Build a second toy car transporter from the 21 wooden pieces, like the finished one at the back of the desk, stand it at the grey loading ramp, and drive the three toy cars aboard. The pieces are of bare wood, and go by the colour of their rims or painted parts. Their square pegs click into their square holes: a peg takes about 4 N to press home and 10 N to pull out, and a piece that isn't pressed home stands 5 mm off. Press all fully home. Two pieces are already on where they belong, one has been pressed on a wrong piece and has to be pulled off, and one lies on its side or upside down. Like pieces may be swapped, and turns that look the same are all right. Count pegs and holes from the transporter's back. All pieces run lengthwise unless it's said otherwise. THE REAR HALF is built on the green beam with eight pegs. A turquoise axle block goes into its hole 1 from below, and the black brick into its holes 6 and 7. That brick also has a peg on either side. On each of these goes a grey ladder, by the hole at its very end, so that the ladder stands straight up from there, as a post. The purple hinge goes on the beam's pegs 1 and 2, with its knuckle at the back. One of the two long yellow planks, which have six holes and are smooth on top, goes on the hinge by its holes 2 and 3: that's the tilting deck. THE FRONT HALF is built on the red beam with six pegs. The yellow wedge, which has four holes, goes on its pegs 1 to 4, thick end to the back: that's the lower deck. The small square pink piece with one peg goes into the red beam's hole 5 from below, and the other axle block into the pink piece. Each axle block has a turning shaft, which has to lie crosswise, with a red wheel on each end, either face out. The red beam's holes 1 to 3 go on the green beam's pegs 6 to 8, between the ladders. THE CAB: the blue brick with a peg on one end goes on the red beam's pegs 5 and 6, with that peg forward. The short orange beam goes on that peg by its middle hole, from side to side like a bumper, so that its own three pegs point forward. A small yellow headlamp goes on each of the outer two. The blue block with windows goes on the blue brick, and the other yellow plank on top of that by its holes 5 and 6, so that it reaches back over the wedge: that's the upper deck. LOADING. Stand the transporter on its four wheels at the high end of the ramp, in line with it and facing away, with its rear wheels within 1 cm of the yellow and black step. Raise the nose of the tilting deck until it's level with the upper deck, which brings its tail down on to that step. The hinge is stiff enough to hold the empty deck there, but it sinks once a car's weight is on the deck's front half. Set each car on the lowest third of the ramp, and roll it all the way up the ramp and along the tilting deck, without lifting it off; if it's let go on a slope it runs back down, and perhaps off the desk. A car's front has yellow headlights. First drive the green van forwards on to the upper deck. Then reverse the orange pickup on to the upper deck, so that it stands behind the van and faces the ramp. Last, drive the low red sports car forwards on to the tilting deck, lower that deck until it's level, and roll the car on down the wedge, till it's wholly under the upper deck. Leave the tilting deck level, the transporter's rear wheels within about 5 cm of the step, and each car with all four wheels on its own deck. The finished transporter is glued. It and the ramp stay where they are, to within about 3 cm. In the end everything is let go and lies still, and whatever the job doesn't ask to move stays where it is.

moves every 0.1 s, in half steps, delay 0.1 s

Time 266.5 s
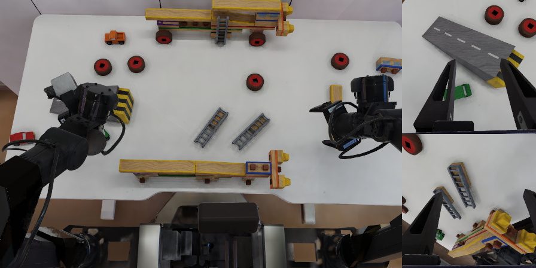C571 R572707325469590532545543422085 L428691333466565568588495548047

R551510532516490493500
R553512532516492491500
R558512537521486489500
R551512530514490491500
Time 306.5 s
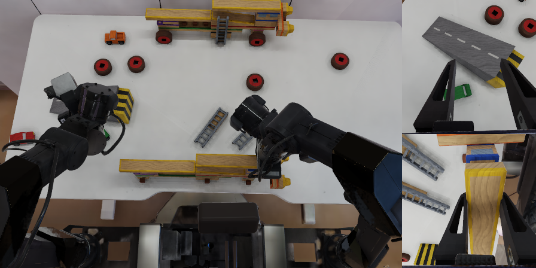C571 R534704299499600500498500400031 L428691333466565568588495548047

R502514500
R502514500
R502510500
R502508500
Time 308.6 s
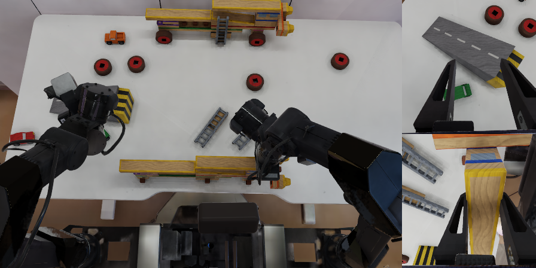C571 R533708299497600501499501400031 L428691333466565568588495548047

R506512496490502500490
R506512498491502486490
R508510498491502476490
R508510494497500478490
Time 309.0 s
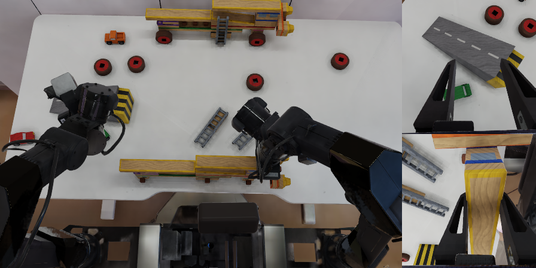C571 R533708300498600500498500400031 L428691333466565568588495548047

R506512494503500488490
R506512494500500500490
R506510496496500506490
R504506498496500506490
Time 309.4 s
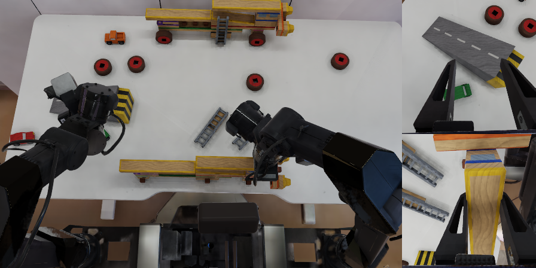C571 R534708299502600501498501400031 L428691333466565568588495548047

R502502500
R500498502500500502490
R498496502
R498496502
R498498502
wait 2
R498498502500502502517
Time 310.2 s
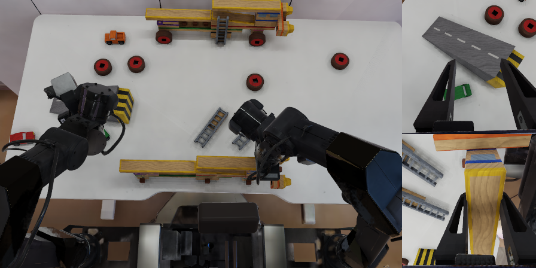C571 R534708299500600501499501400031 L428691333466565568588495548047

R498498502500502502518
R500498502500500502515
hold
hold
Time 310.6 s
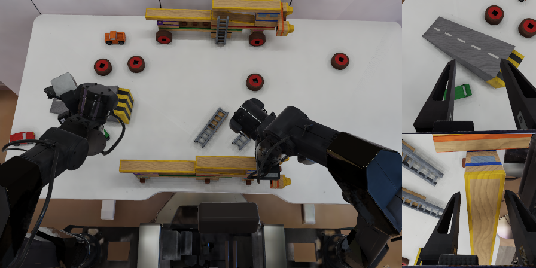C571 R534708299499600500498500400047 L428691333466565568588495548047

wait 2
R500472500
R500442502
R497440526502484502500
R498450548504468502500
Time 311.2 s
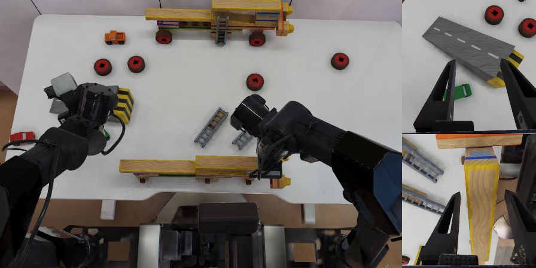C571 R534701300500600500501500400047 L428691333466565568588495548047

R501476558502466500505
R503498560500468498505
R503514558500468498505
R503520558500468498500
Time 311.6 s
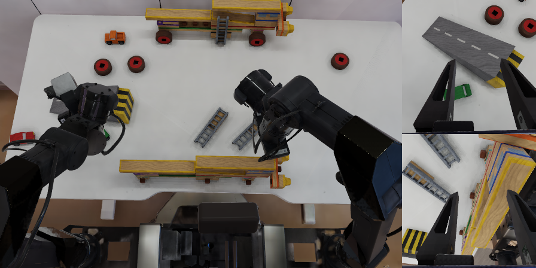C571 R534697310499600501527501404052 L428691333466565568588495548047

R503532556498468498500
R505540558498468500500
R505550556498468500500
R503554556500468500500
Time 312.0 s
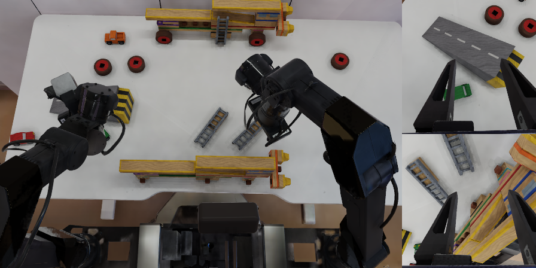C571 R535703321499600500550501413053 L428691333466565568588495548047

R502538536500480498500
R503538528500486498500
R501538526500484500500
R503538526500484500500
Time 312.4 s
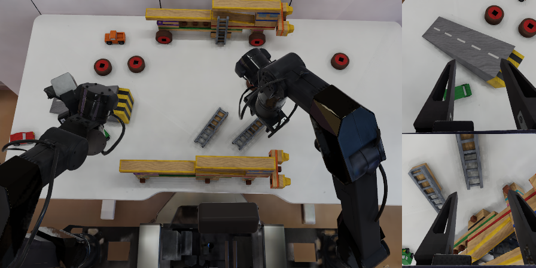C571 R535710328499600501563501423053 L428691333466565568588495548047

R505538520498488498500
R501522512498494498500
R502518506498496500500
R502518506
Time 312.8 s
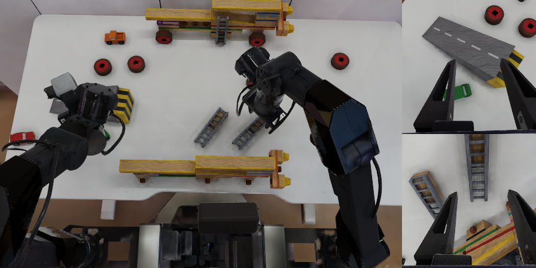C571 R536716332500600500569500428053 L428691333466565568588495548047

R502520504
R502520502500498498500
R500520502
R500518502500496500500
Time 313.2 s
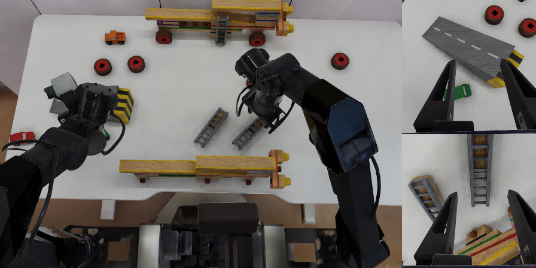C571 R536718333499600501570501428053 L428691333466565568588495548047

R500520502
R502514500
R502508500
hold
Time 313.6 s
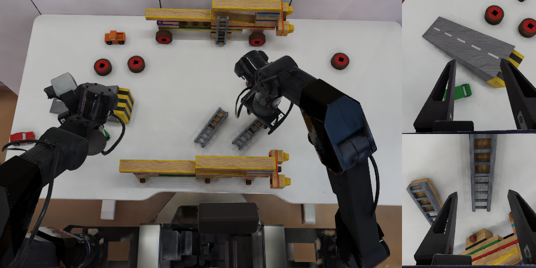C571 R536721333499600501571501429053 L428691333466565568588495548047

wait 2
R502528500
R504550500498500498500
R506542496
R504540496
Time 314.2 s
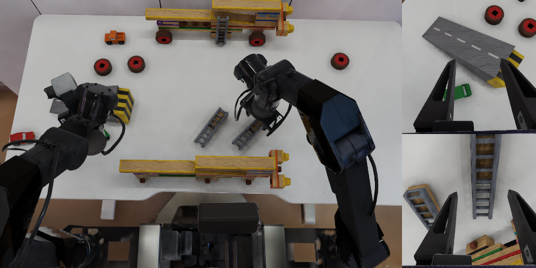C571 R536726333499600500571501429053 L428691333466565568588495548047

R502536498
R502534498
R502532496
R502526498
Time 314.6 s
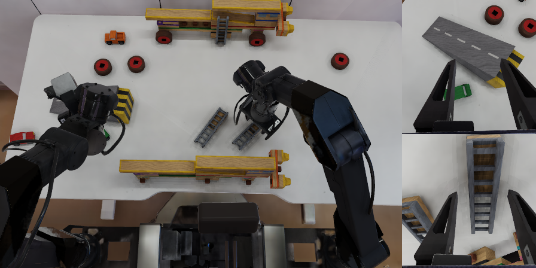C571 R536733333500600500571500429053 L428691333466565568588495548047

R502520498
R502516498
R502516498
R500514500
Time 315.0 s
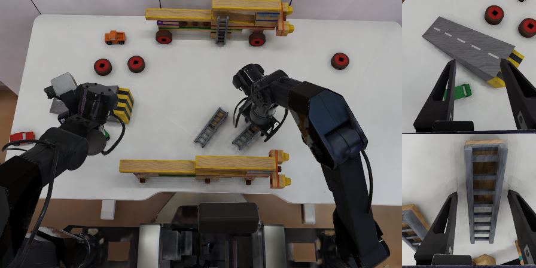C571 R536736333500600500571500429053 L428691333466565568588495548047

R500514500
R500514500
R502510498498500498460
R502504498498500498460
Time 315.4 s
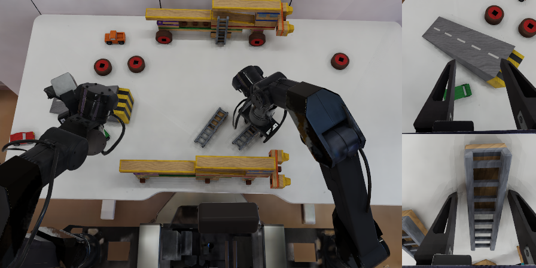C571 R536739333500600500571500429047 L428691333466565568588495548047

R500502500500500500460
R500500500500500500470
R500500500500500500470
R500500500500500500470
